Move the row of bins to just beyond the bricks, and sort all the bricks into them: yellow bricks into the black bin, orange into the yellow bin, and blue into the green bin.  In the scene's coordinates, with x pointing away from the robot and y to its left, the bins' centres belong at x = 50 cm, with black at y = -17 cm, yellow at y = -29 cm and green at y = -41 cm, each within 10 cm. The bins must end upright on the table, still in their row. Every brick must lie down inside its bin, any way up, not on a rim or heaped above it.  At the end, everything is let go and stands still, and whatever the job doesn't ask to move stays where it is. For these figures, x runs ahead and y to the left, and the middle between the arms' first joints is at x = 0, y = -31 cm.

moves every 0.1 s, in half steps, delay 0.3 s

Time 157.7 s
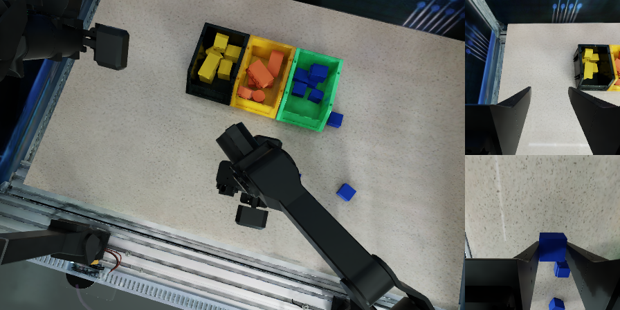C578 R516673271502600508522492597028 L438625330515582555596500474050

R541438587525504494500
R540438585524504496500
R541438587523504494500
R541438587525504494500
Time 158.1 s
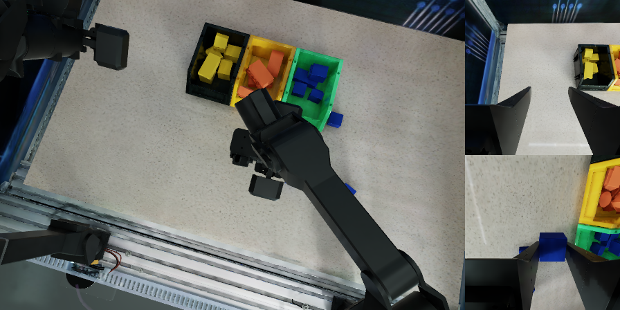C578 R524661288506597525524474594028 L438625330515582555596500474050

R543438586525504494500
R541438587525504494500
R524462552515502496500
R508488516
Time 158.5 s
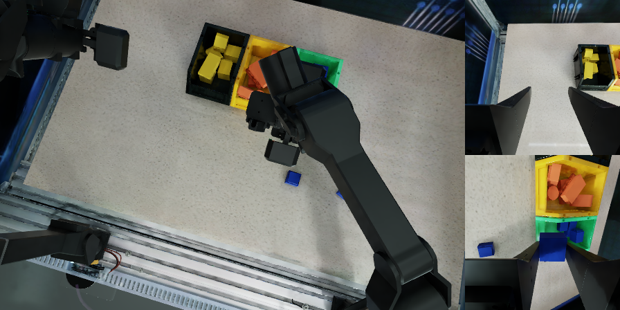C578 R532649306510591540525458587028 L438625330515582555596500474050

hold
hold
hold
hold
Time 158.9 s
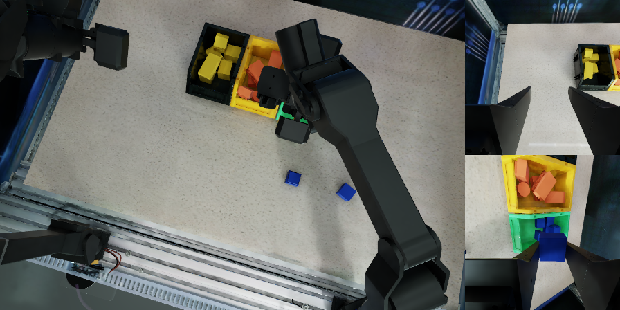C578 R536643315513587548525450583028 L438625330515582555596500474050

R502520516
R513564550
R529620588
R542652601
R547648585
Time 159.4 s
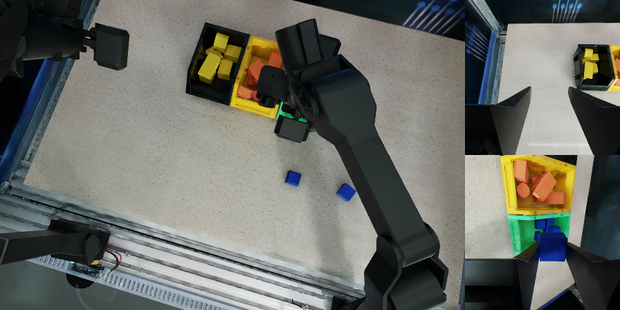C578 R536645317513587548525450583028 L438625330515582555596500474050

R536604553
R516544521
R503506503
R498496500
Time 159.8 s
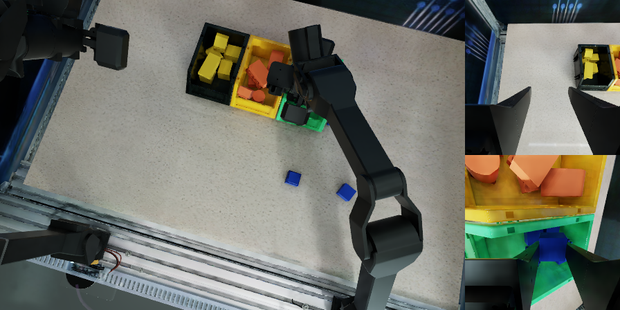C578 R545674334513587547525451583028 L438625330515582555596500474050

hold
hold
hold
hold
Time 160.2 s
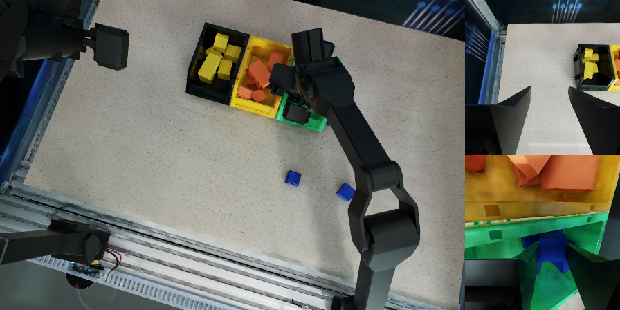C578 R546677335513587548525451583028 L438625330515582555596500474050

R500500500500500500514
R500500500502500500513
R501496498500500500509
R499492496
R495460479
R490434459
R490422447485500506506
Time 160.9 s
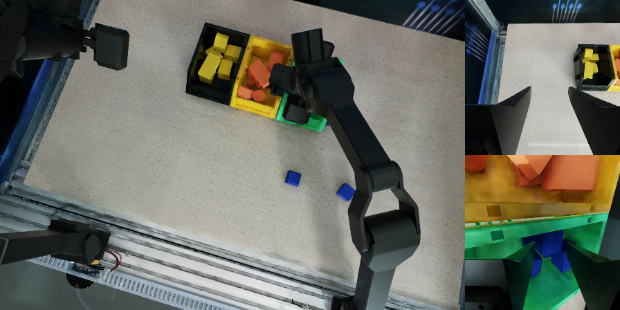C578 R546676335513587548525451583039 L438625330515582555596500474050

R492426444470502510506
R497454464477502506506
R498484486492502502500
hold
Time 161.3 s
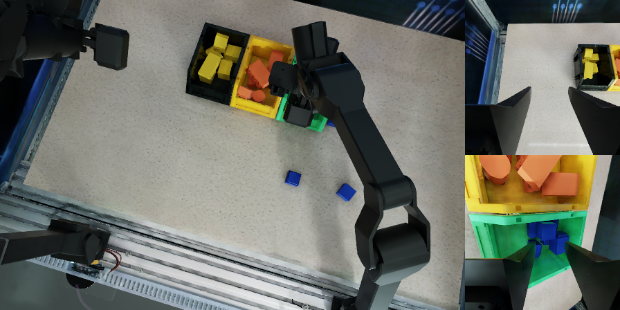C578 R544664328511590543526456586040 L438625330515582555596500474050

hold
hold
hold
hold
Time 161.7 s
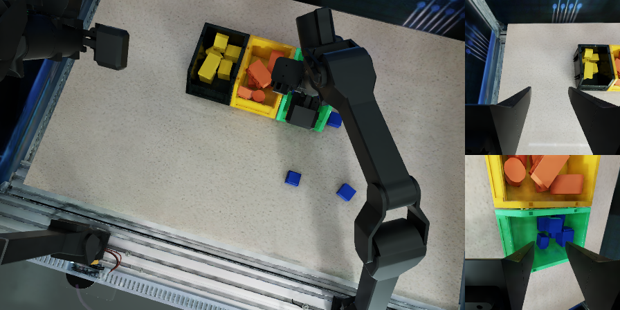C578 R543660324509593535528463589040 L438625330515582555596500474050

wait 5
R499502496498498500500
R497512480494498501500
R488524460489500505500
R482536437485500506500
R479544419481500507500
R481550404477500508500
R485550392475500506500
R487552386477500506500
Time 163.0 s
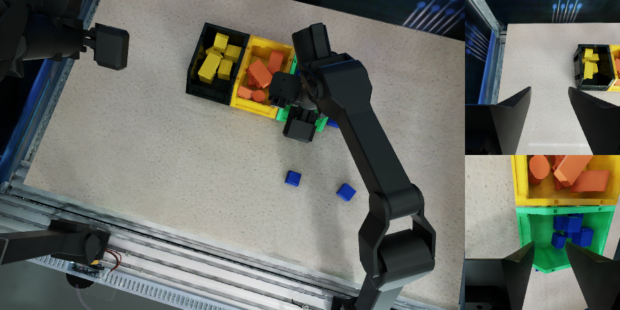C578 R542665314507596528528471592040 L438625330515582555596500474050

R491550385477502506500
R496546389479502505500
R500538403483502504500
R501530423486502503500
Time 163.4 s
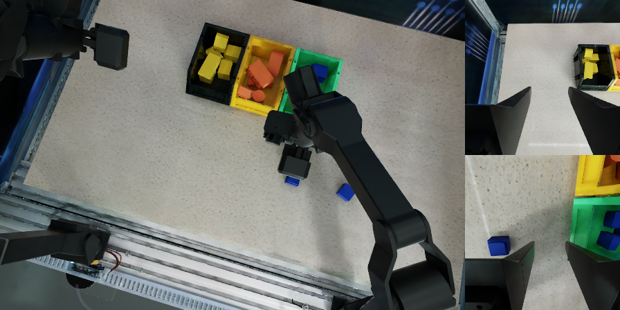C578 R539674292503599512529488595040 L438625330515582555596500474050

R501516456492500500500
R499506482
hold
hold
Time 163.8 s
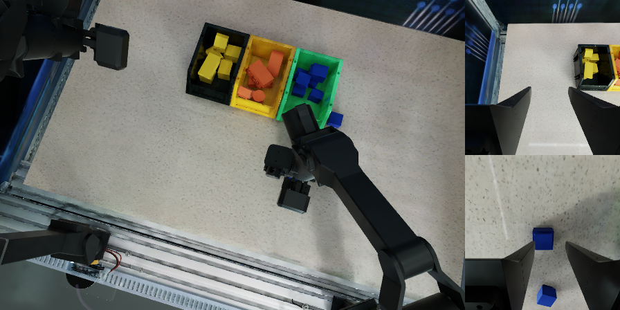C578 R539681275501600501531499595040 L438625330515582555596500474050

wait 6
R498504500
R500510500
R500514500499502502500
R500518500
R500524500
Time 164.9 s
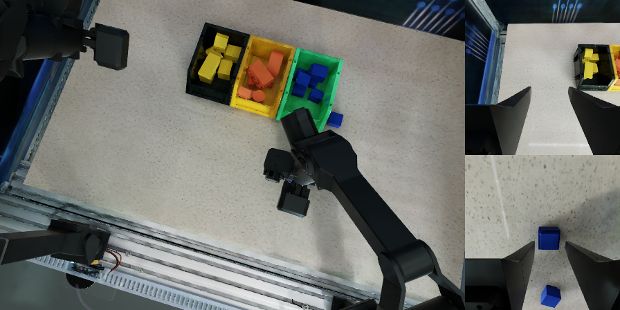C578 R539681273501600500531500595040 L438625330515582555596500474050

R500528500
R500520500500500500480
R500510500500500500480
R500504500500500500486
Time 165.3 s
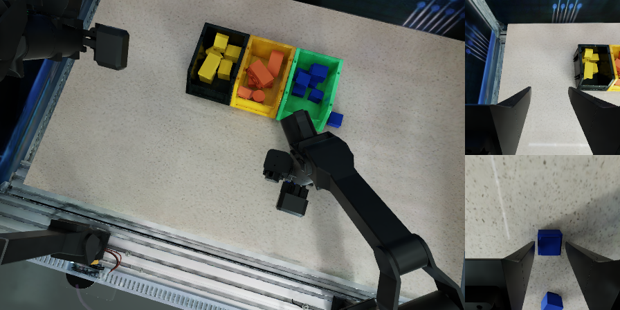C578 R539685273500600500531500595040 L438625330515582555596500474050

R500502500500500500493
R502470516500500500493
R504440532500500500493
R505420559509514504490
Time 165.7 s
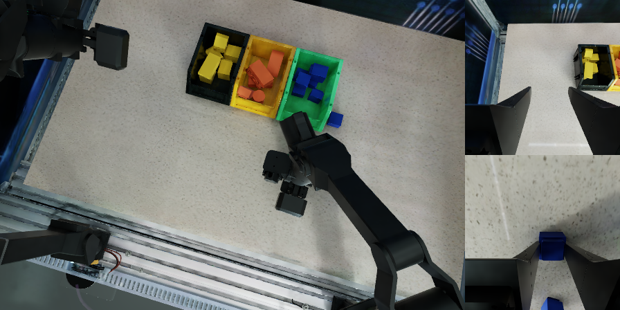C578 R539687273500600500531500595028 L438625330515582555596500474050

R506422573518526508490
R507424583523534511504
R507426583523534511500
R507428583521534511500
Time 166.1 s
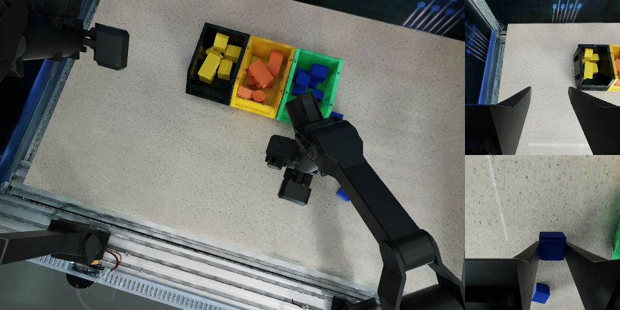C578 R539676282498600504536497593028 L438625330515582555596500474050

R507430583521534511500
R505456550514522505500
R502486516504508501500
hold
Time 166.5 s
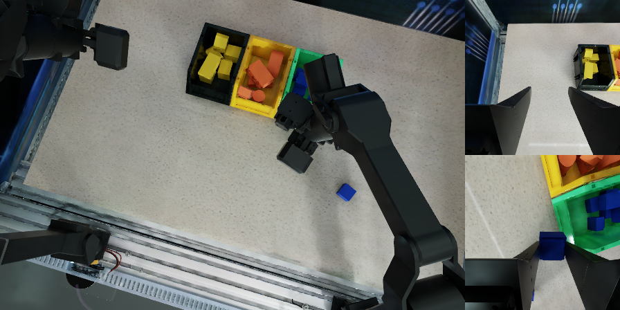C578 R541661299494598520558486581028 L438625330515582555596500474050

hold
hold
hold
R507510519503498497500
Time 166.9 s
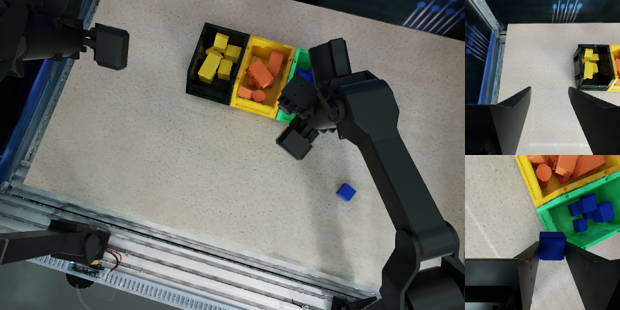C578 R541658303495597524563484576028 L438625330515582555596500474050

R526532561512494489500
R549556609519490479500
R567572631524488473500
R567572617522490472500
R551550576513494480500
R521520532506498490500
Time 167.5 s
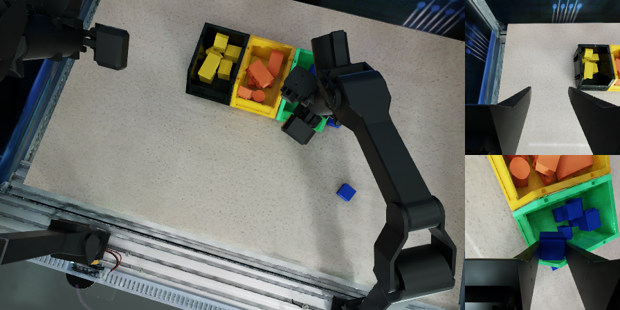C578 R547666317502594533557472577028 L438625330515582555596500474050

R504502507
hold
hold
hold
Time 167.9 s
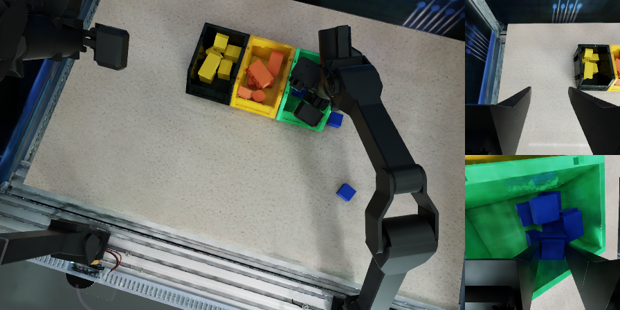C578 R555675330511591540550460577028 L438625330515582555596500474050

hold
R500500500500500500514
R500500500500500500513
R500496498500500500509
R499492496
R495460481
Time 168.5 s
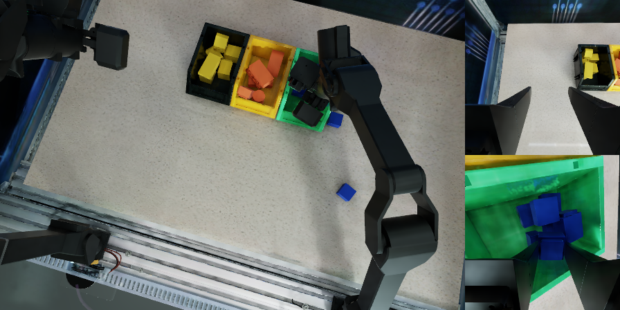C578 R555675330511591541550460577035 L438625330515582555596500474050

R493432465
R502420450498516507506
R515424445497532511506
R511456464498524507506
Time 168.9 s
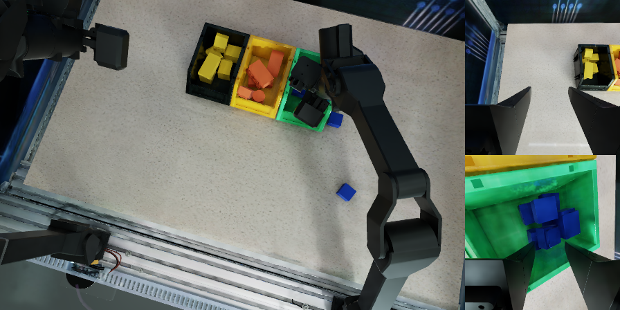C578 R555670328511591541550460577039 L438625330515582555596500474050

R503484489500508502500
hold
hold
hold
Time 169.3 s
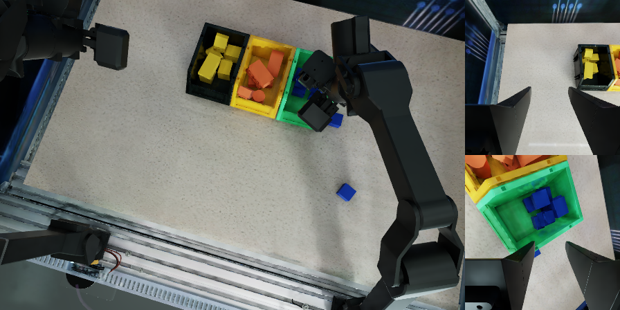C578 R556657320513592538562463569040 L438625330515582555596500474050

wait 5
R501502498498502500500
R506506492497508503500
R510510483498516507500
R515514471497526513500
R519520462496534516500
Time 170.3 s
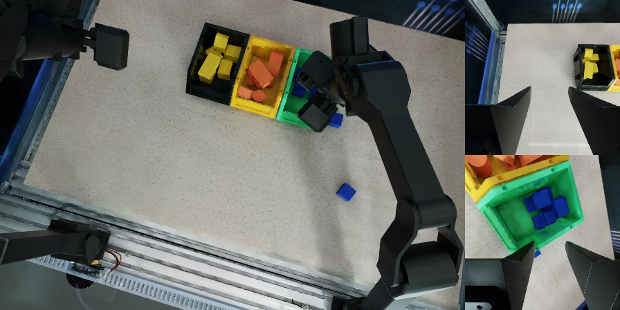C578 R556658320513592537562463569040 L438625330515582555596500474050

R523524455494542518500
R523528446493548520500
R526530440491552521500
R528532433491556521500
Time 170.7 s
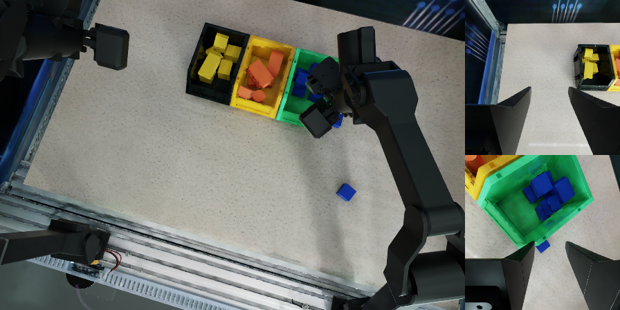C578 R560661314512594532578471556040 L438625330515582555596500474050

R527532429491560521500
R524536424490564519500
R521536420490564519500
R519534421490562517500
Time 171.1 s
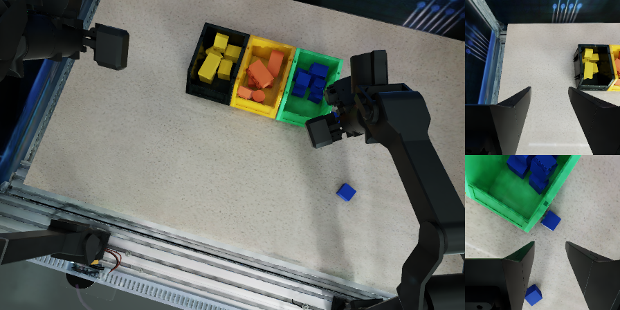C578 R565667301510597522596485524040 L438625330515582555596500474050

R517534421489560515500
R514530424489558513500
R511528429490554511500
R508526434490550511500
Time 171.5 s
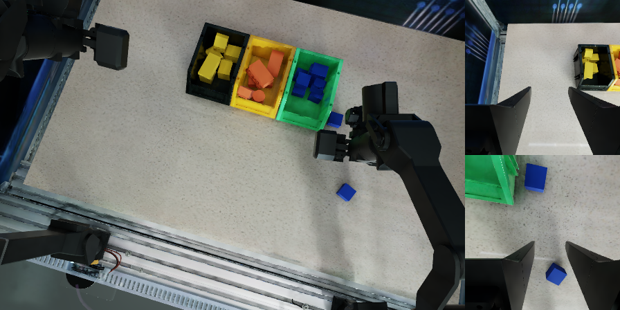C578 R569673285506599512598496481040 L438625330515582555596500474050

R506522443492542508500
R503518454493534506500
R502512467495526503500
R501508479497516503500
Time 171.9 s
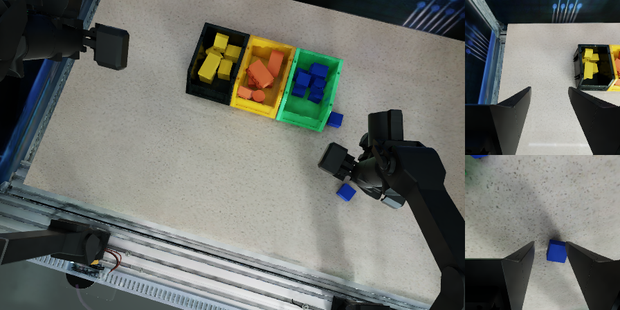C578 R571679271502600503585500448040 L438625330515582555596500474050

R500502494500506502500
hold
hold
hold
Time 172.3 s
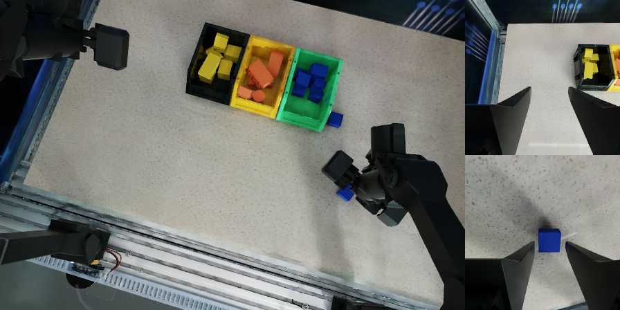C578 R571681265501600500576500435040 L438625330515582555596500474050

hold
R500504500
R500508500
R500514500
R500518498498498499500
R500522498
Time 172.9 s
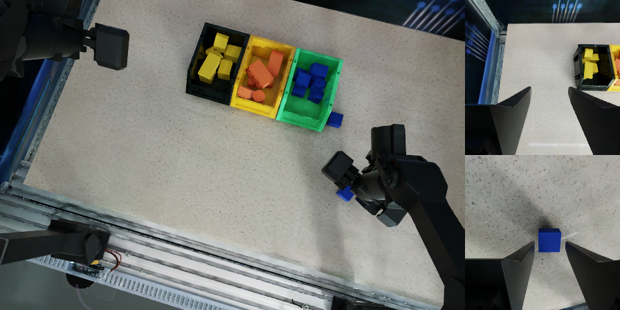C578 R571681265500600500576500435040 L438625330515582555596500474050

R500524500
R500518500500500500480
R502508501500500500480
R500502500500500500486
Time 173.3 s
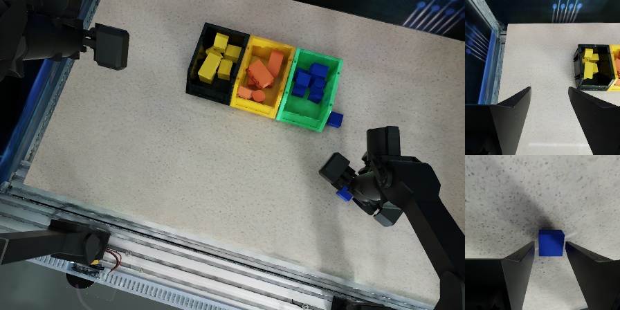C578 R571685265500600500576500436040 L438625330515582555596500474050

R500500500500500500493
R493470514500500500493
R487438530500500500493
R477426555506492499490
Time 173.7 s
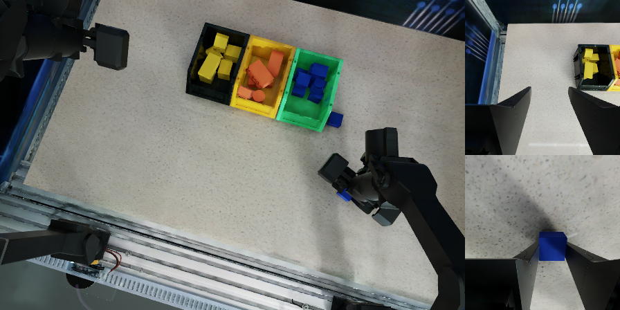C578 R571686265500600500577500436028 L438625330515582555596500474050

R472434567508482498490
R468440574510478499490
R466442575510476499504
R466444575510478499500
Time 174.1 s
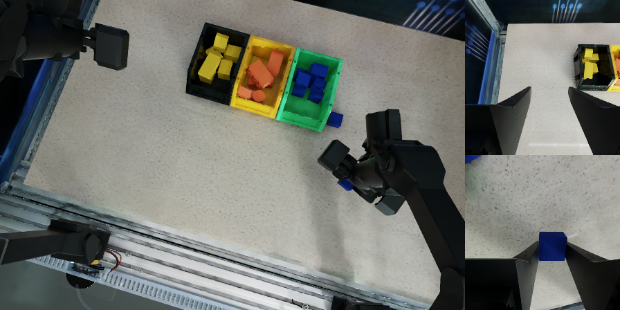C578 R568676273500600502579501438028 L438625330515582555596500474050

R466442577512478499500
R466444577510476499500
R464444577510476498500
R464444577510476498500
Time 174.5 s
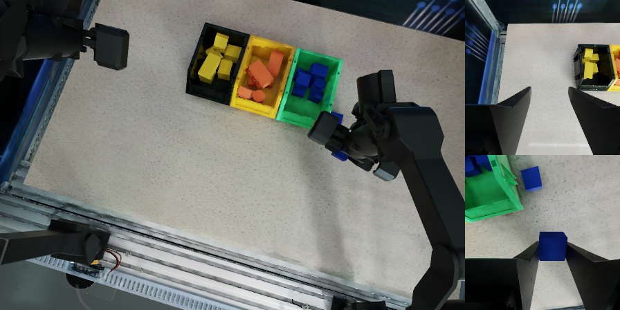C578 R561665288500600509588504452028 L438625330515582555596500474050

R464446577512478499500
R481468546508488500500
R495490514
hold
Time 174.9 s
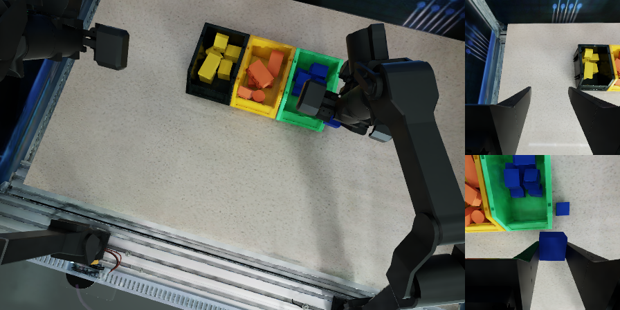C578 R554654304499599516594506468028 L438625330515582555596500474050

hold
hold
hold
hold
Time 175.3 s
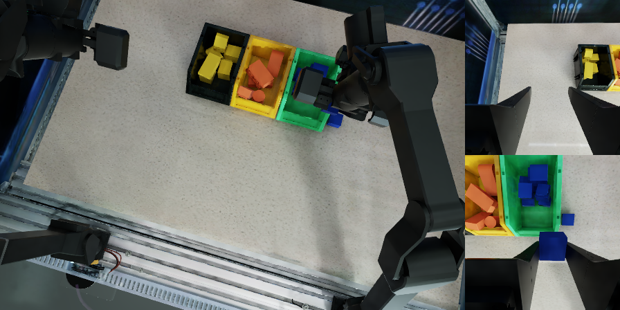C578 R552652308498598518596507472028 L438625330515582555596500474050

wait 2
R489536523
R471614572
R455686598
R460668576
R482582534
R497514511
R501494504
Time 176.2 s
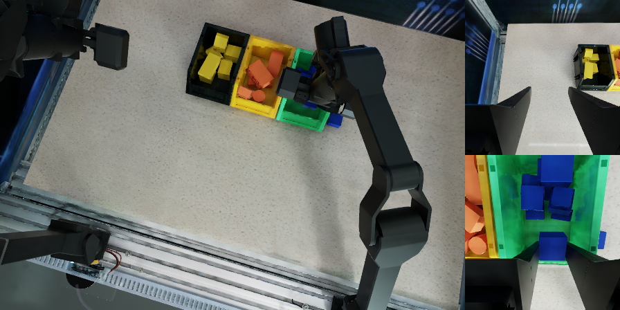C578 R546677320498599517596507472028 L438625330515582555596500474050

hold
hold
hold
R500500500500498500514
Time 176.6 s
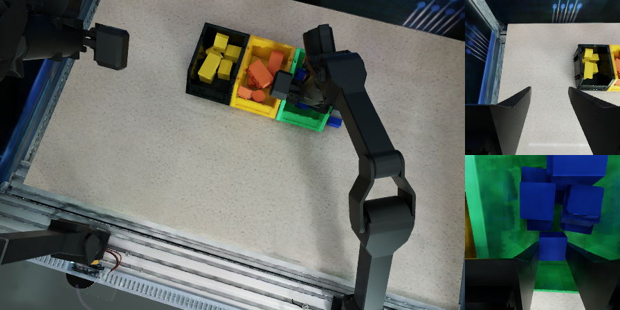C578 R545683323498598517596507472028 L438625330515582555596500474050

R500498500500498500513
R500494500500498500509
R500490500
R501456496
R502424491
R525414485500516508506
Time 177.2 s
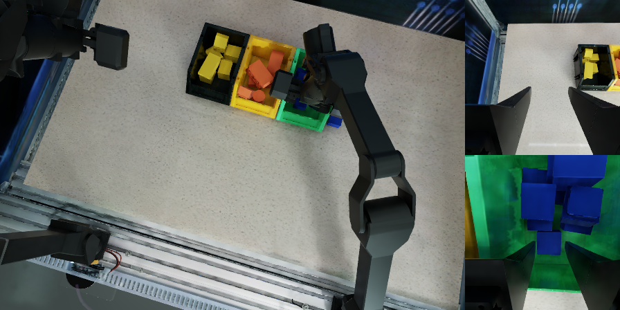C578 R545682323498598517596507472039 L438625330515582555596500474050

R547426475498530517506
R565440473497538521506
R567444470499536521500
R569446472499536521500
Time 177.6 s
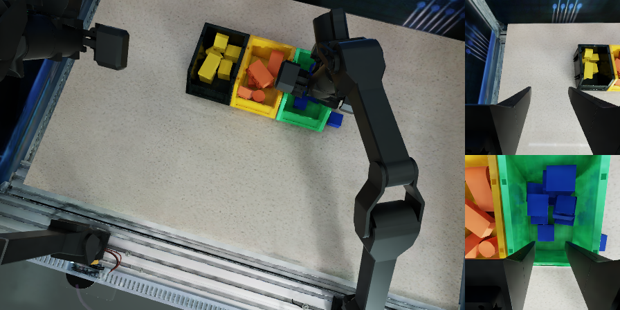C578 R548669321496598518594509466040 L438625330515582555596500474050

R571448471499536521500
R543470483499522513500
R515490494499508504500
R496502499
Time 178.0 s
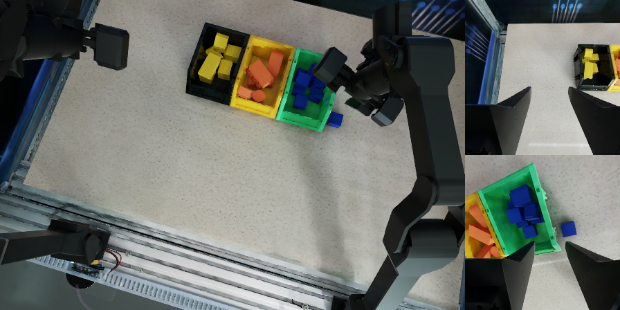C578 R562657316487597519579521443040 L438625330515582555596500474050

hold
hold
hold
hold
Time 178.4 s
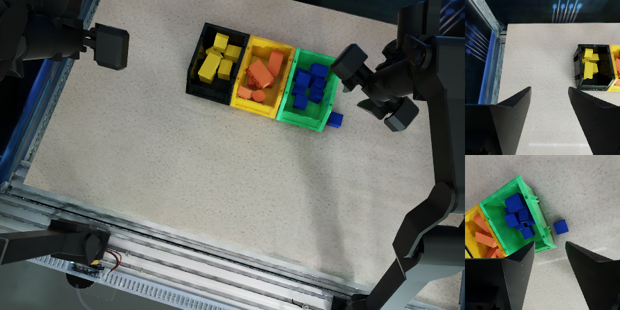C578 R565654314485597520574524437040 L438625330515582555596500474050

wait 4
R500502500500502500500
R502508500497510503500
R500518502494522508500
R503526503491532513500
R504536501489540515500
